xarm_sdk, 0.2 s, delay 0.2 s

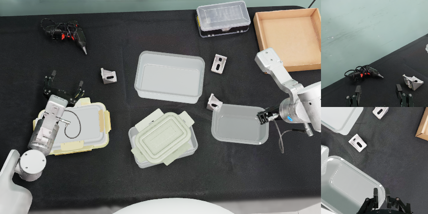R 453 -266 143, 33 14 -94, 41 -91 1, 14. L 582 255 103, 96 -25 -12, -28 -90 -34, 70. Camera 107 14 1055, 38 -1 -93, -4 -100 0
right.set_servo_cartesian([453.4, -266.2, 142.6, 179.6, -20.7, 24.5])
right.set_gripper_position(167)
left.set_servo_cartesian([581.9, 255.3, 103.0, -109.0, -69.1, -86.9])
left.set_gripper_position(850)

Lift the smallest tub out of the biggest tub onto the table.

right.set_servo_cartesian([416.4, -298.6, 84.4, 180.0, -20.5, 24.3])
right.set_gripper_position(0)
